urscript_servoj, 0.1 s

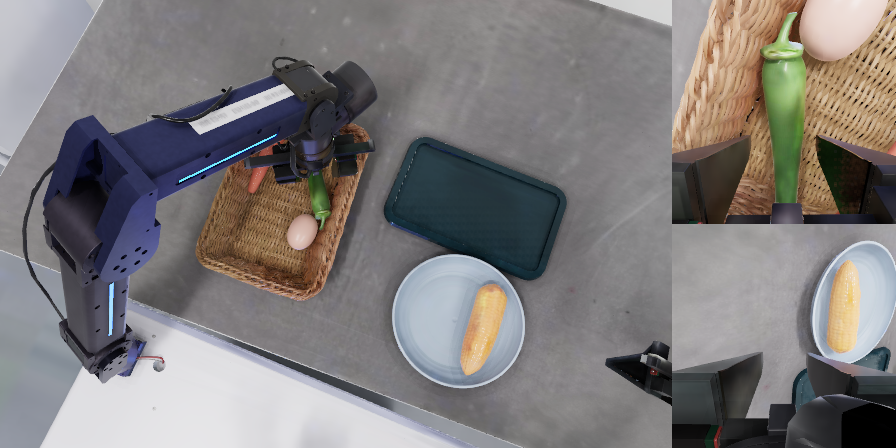R joints -30 95 69 -79 -27 -36, 237 -347 116, -1 52 -86, -2 86 52, 34. L joints -25 119 91 -61 -1 -55, 357 130 44, -1 0 -100, -50 86 0, 46. Camera 127 0 776, 22 10 -97, 37 -93 -1
servoj([-0.5312, 1.6513, 1.2039, -1.3872, -0.4791, -0.6231]) # right
rq_move(154) # right
servoj([-0.4357, 2.0788, 1.5891, -1.0570, -0.0144, -0.9679]) # left
rq_move(120) # left

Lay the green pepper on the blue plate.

rq_move(156) # right
servoj([-0.4351, 2.0926, 1.5709, -1.0277, -0.0147, -0.9742]) # left
rq_move(121) # left
